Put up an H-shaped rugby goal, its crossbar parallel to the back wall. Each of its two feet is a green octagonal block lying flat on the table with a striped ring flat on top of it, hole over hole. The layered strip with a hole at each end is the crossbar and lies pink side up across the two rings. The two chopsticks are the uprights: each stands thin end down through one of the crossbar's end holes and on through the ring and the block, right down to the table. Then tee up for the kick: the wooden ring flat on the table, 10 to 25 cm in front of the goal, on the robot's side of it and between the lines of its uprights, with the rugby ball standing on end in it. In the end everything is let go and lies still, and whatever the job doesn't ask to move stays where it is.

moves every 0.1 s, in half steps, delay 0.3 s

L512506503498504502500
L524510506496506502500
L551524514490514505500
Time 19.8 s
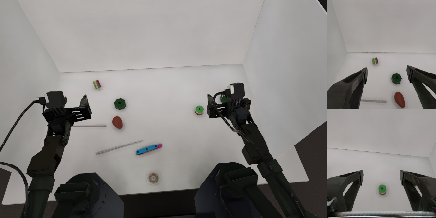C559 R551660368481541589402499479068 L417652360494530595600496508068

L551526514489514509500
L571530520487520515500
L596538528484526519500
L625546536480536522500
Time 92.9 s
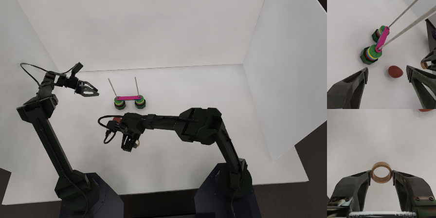C559 R465721340501600499474500403039 L416702400585553500536443426067

R473538538502518502490 L456488502487442565500
R482538519502508502490 L454490500495440564500
R489528511 L452492502507436559500
R491516509 L452494502516434555500
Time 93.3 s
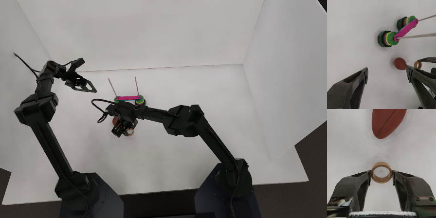C559 R456728358502600498442500419039 L409701401553585504579453461067

R491504509 L454496504524440548500
R491498509 L457496505529446542500
R491494509 L467496505526464530500
R493494509 L478496504520478522500
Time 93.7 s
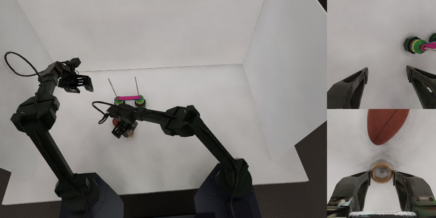C559 R455734358502600498440500420039 L401700400516597519599483499067

R493494509 L486498503511490511500
R493494509 L492496503505496506500
R493494507 L494494502
R496496506 L496496502
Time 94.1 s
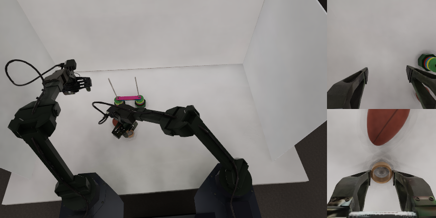C559 R455734358502600498440500420039 L397701401495595532598498520067

R498498504 L498496502
L498494504
L498496504
L498496502
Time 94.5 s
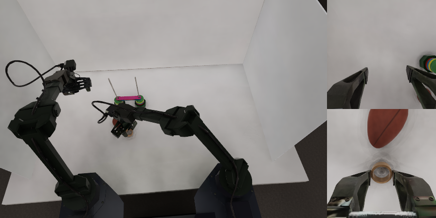C559 R454733359501600499440500420039 L396701401494594533598499521067

hold
hold
hold
hold
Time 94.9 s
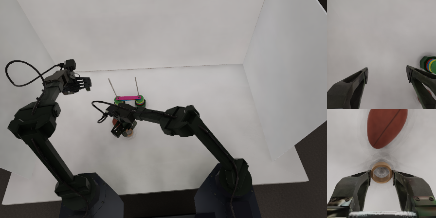C559 R454733359500600499440500420039 L396700401493594534598500521067

hold
R502502500
R502504500
R502508500
R502514498
R504514498
R504514498
R504508498
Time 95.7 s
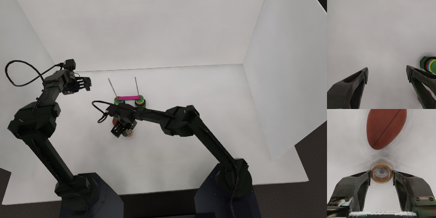C559 R454734360500600500440500420039 L396700401493594534598500521067

R504506496
R504506496
R504506496
R504506496
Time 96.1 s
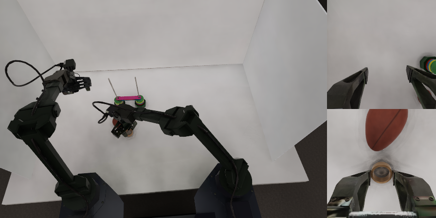C559 R454735360500600500440500420039 L396700401493594534598500521067

R504504496
R504504496
R504504496
R504502496
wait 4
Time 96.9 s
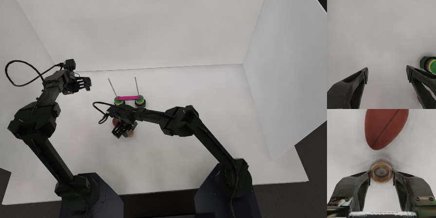C559 R454736360500600499440500420039 L396700401493594534598500521067

R498498500500498500520
R498498500500498500520
R500498502500500500513
hold
hold
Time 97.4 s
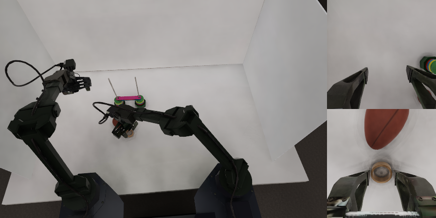C559 R454736359501600499440500420050 L396700401493594534598500521067

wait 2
R498490500 L504492496500506504500
R498480500 L509484493497514508500
R498452502 L522464480490534519500
R498426504 L533448471486550529500
R513398507 L543436463483564537500
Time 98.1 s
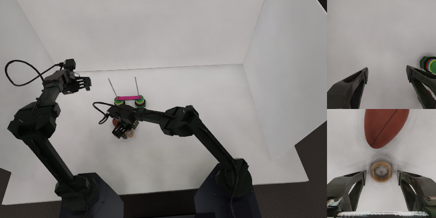C559 R455736359501600499440500420057 L396699401492594534598501520067

R529386510503500506500 L547434460483572541500
R571394512502500504510 L546448456480576543500
R605408513502502502510 L546462456480578543500
R629420515502502502506 L546480456480578543500
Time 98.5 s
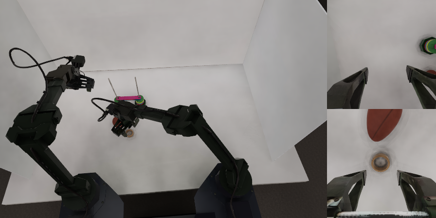C559 R457726359502600498440500420057 L402689396486594531597519487067

R639428513 L546488458480578543500
R646438512 L546504456481578541500
R650446508 L544512455481578541500
R636458507 L543524459481578541500
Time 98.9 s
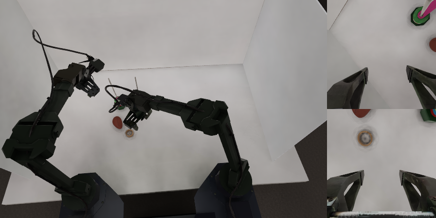C559 R475711361501600499441500420066 L411681389476592531572538441067

R624468506 L543530461483580541500
R590482503 L545542462483580539500
R562490499 L545552462483580539500
R530500496 L543564459483580539500
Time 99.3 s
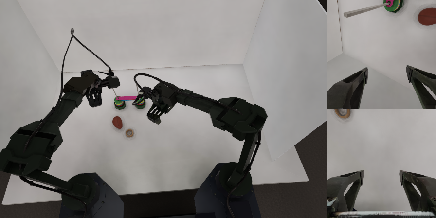C559 R500701363500600500440500420066 L419682382470589535524543413067

R514502495 L545572460481582539500
R504504496 L545586460483582539500
R502504496 L543596459483582539500
R502504496 L543614461483582539500
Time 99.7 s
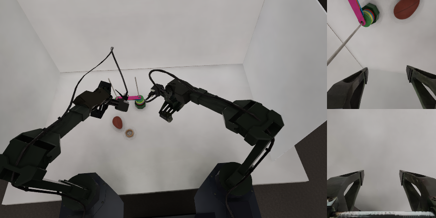C559 R509699364500600500440500420066 L428689376469585543469534411067

R502504498 L541628461481580541500
R502504498 L529624470483566535500
L520612478486554529500
L505584488488532519500
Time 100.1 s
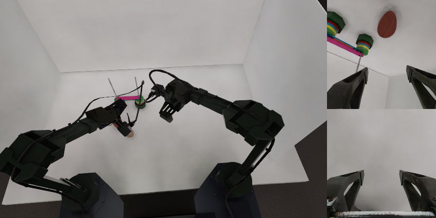C559 R510699364500600500440500420066 L436704370475582552424517437067

L495562494491518513500
L491540493493508507500
L489528489494504505500
L487522489494500505500
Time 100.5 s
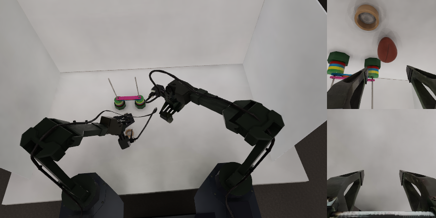C559 R510699363500600500440500420066 L441718368479581555408504460067

L487520487494498505500
L487520489494498505500
L487520489494498505500
L489514491496500504500
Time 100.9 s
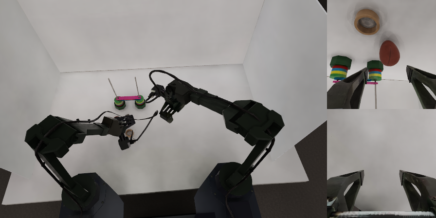C559 R510699363500600500440500420066 L442720369481581555407503463067

L493508493
L494504498
L496502500
hold
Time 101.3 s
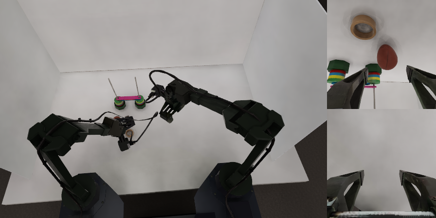C559 R510699363500600500440500420066 L441722368479582554407500463067

hold
hold
hold
L498504502
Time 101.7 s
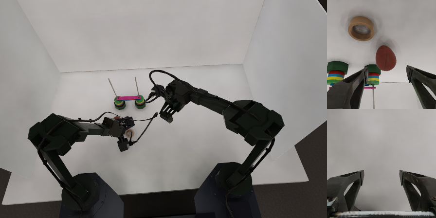C559 R510699363500600500440500420066 L440722367479582553407500463067

L498506506
L497516512
L495524518
L496528526
L497530536
L497528536
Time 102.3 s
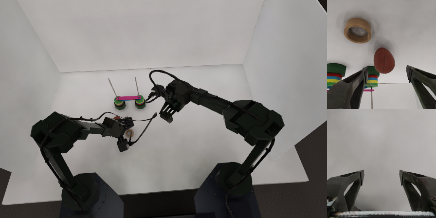C559 R510699363500600500440500420066 L439725367478582552407499462067

L497526534
L502516528
L504510522
L507500519
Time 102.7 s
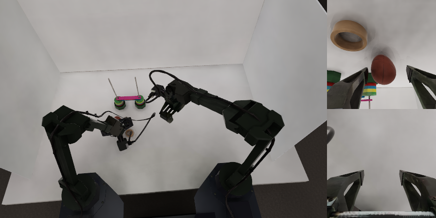C559 R510699363500600500440500420066 L437731371478583552408499462067

L507496515
L507496513
L507496511
L507494511
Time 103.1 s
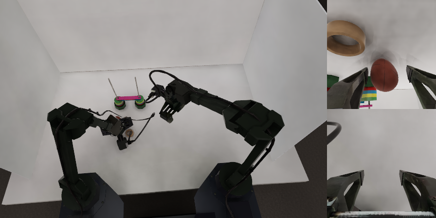C559 R510699363500600500440500420066 L436734373478583552407498463067

L505496506
L503496506
L502496504
L502498502
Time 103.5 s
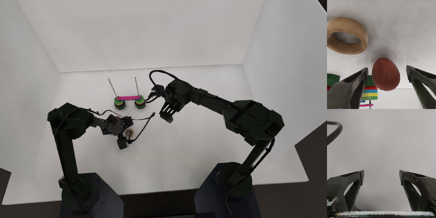C559 R510699363500600500440500420066 L437733374478582552407499463067

hold
hold
L500498502502498500465
L500498500500498500465
L500498500500500500478
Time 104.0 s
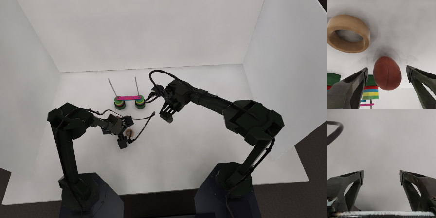C559 R510699363500600500440500420066 L437733374478582553407499463067

L502500500500500500494
L500500500500500502495
L502500500500502502495
L502498500500502500495
